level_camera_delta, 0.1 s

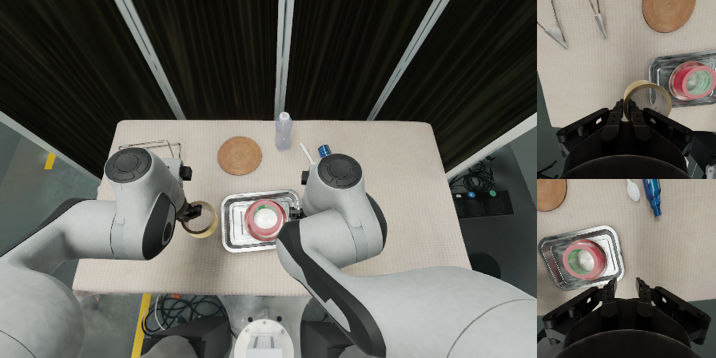R 121 714 177, 2 100 -1, 100 -2 -9, 38. L -226 702 190, -3 100 2, 100 4 -2, 10. Camera 858, 0 92 39, 100 0 0

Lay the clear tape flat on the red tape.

R544478461501499502501 L557501508498498496491
